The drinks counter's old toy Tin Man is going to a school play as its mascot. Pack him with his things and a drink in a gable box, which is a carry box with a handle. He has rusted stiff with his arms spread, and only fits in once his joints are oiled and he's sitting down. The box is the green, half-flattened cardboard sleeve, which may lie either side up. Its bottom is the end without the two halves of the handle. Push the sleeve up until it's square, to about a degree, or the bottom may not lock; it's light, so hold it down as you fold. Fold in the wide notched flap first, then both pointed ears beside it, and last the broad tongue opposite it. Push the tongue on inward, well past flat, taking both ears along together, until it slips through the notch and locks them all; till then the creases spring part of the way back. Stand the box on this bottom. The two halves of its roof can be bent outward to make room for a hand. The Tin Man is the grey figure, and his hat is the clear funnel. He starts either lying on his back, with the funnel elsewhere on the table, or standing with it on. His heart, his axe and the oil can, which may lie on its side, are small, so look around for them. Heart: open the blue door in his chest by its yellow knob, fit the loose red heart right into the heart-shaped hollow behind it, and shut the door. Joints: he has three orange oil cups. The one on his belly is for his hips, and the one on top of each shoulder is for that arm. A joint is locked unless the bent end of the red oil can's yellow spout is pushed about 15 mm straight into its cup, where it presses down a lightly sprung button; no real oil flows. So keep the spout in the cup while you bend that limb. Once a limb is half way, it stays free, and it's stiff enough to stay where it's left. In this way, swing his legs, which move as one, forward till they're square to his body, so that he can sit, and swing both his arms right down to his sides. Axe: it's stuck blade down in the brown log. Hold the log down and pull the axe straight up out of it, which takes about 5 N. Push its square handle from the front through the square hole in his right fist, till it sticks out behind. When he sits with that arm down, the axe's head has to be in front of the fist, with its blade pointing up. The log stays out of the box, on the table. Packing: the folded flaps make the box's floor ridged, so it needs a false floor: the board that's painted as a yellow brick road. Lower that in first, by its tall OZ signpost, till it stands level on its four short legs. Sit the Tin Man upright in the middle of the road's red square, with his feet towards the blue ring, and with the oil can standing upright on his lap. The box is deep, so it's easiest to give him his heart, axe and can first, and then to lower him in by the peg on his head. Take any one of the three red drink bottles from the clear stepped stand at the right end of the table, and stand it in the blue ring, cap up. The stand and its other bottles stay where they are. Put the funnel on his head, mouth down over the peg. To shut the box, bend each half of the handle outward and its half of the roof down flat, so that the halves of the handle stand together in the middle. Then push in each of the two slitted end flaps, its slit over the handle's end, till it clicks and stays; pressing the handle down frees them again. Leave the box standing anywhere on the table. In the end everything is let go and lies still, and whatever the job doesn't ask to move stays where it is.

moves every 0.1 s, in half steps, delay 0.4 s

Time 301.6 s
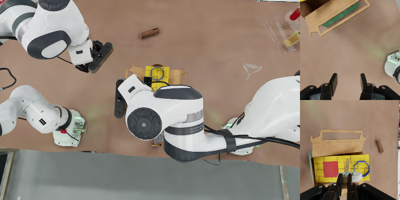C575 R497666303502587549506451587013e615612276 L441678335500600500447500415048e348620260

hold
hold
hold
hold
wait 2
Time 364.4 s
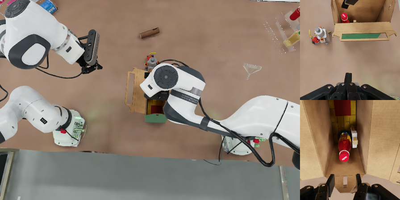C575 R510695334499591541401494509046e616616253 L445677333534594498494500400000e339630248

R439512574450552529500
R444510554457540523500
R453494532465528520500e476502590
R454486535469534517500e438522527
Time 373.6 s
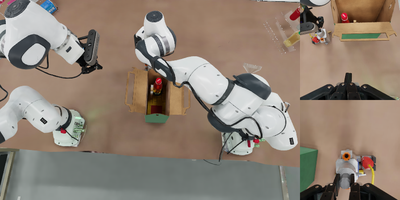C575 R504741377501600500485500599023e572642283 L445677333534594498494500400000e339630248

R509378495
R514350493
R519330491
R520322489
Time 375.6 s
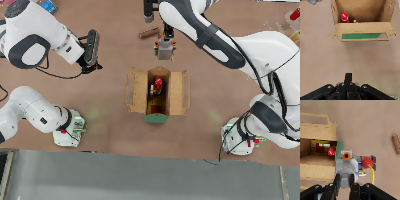C575 R516657356499600499496501600023e600618279 L445677333534594498494500400000e339630248

R498476420504506500490
R494476439506504501490
R489474434506504501490
R490474432508506501490
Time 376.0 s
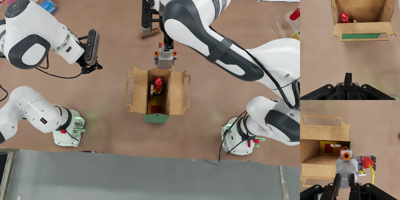C575 R516656344500600498500502600023e606615275 L445677333534594498494500400000e339630248

R489472421508508501490
R490472437508506501490
R491474431510506502490
R492478424509508500490
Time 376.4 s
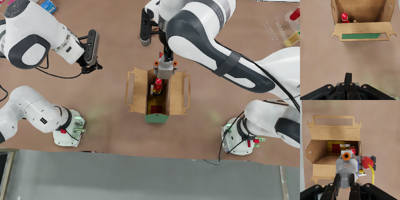C575 R515656332501600496502504600023e610614270 L445677333534594498494500400000e339630248

R492478418508508501490
R495478432509506500490
R498484440509506500490
R500488450507504499490
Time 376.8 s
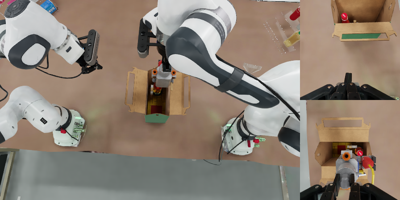C575 R513656322500600496504504600023e611615264 L445677333534594498494500400000e339630248

R500490456506504501490
R500490461506502501490
R499486467506502501490
R497484472505502502490
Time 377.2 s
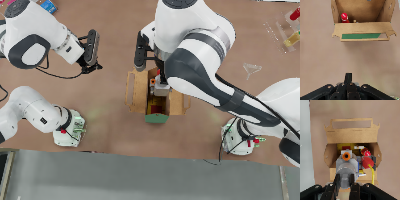C575 R512657312500600497507503600023e611616257 L445677333534594498494500400000e339630248

R497482477505502502490
R496482479507502503490
R496482479507502503490
R494482478507502503490
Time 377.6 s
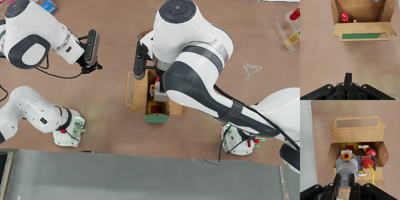C575 R512660307501600497507503600023e612617254 L445677333534594498494500400000e339630248

R494480484507502503490
R493476490507502503490
R493474495507502503490
R495474498507500505490
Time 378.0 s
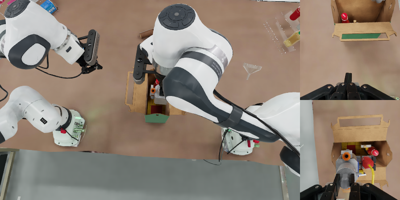C575 R512661304502600497508503600023e612618252 L445677333534594498494500400000e339630248

R495474498507500505490
R495474498507500505490
R493474497507500503490
R493474497507500503490
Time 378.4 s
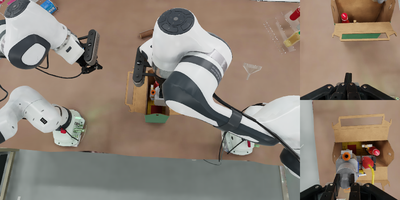C575 R512661303502600497508503600023e612618251 L445677333534594498494500400000e339630248

R493474497507500503490
R493474497507500503490
R493474497507500503490
R493474497507500503490
R493476497507500503490
R495480498
R497486501
R501492503
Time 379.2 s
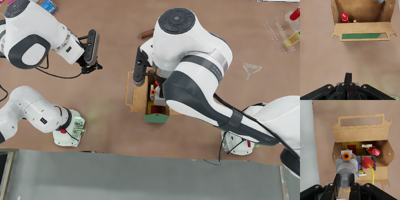C575 R512660303501600498509502600023e612618250 L445677333534594498494500400000e339630248

R500494504
R502494505
R502494505
R500494504
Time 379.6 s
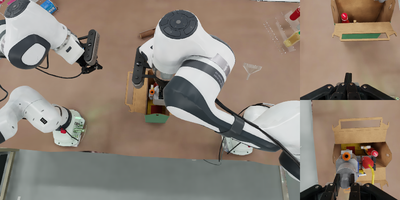C575 R511658302500600501508499600023e612619249 L445677333534594498494500400000e339630248

R501494503
R501494503
R501494503
R501494503
R501494503
R501496503
R501496503
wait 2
R503500497
R503500497
R503502497
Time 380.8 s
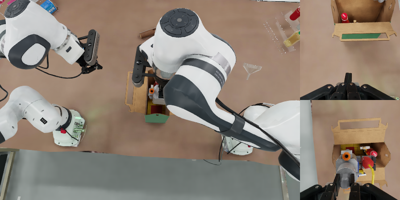C575 R511658303499600501509499600023e612619249 L445677333534594498494500400000e339630248

R503520497
R503538499
R503556499
R502568501
R497556503
R496554505504494502490
R494550504503494503490
R494548504503494503490
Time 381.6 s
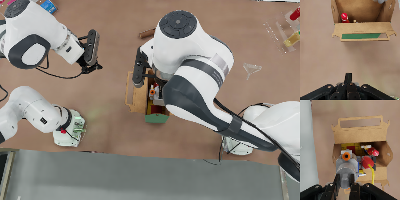C575 R511662302501600499511501599023e612619248 L445677333534594498494500400000e339630248

R494540504501494503490
R496536505501494503490
R496534505501494503490
R494532504503494503490
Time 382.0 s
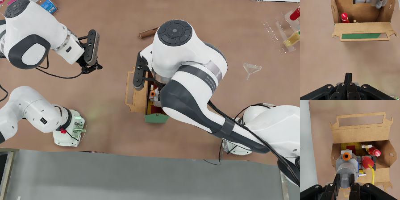C575 R511668303501600499510501599023e612620245 L445677333534594498494500400000e339630248

R495534502503494503490
R496534500504494502490
R496534500
R496528500
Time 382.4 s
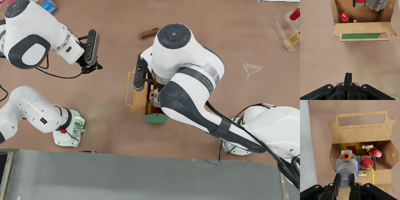C575 R511671303501600499510501599023e612621244 L445677333534594498494500400000e339630248

R495524502
R495518502
R497516503
R495516502
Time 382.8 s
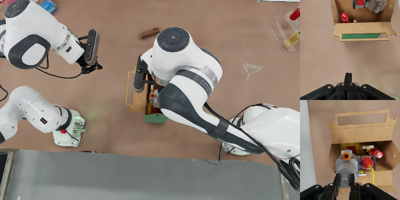C575 R511673303501600499510501599023e612621244 L445677333534594498494500400000e339630248

R495516502
R495516502
R497516503
R497516503
R497514501
R497512501
R497510501
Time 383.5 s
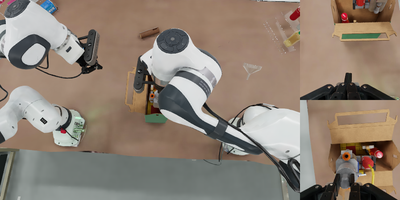C575 R511674303501600499510501600023e612621243 L445677333534594498494500400000e339630248

R497510501
R497510501
R497510501
R499508502
R500506500
hold
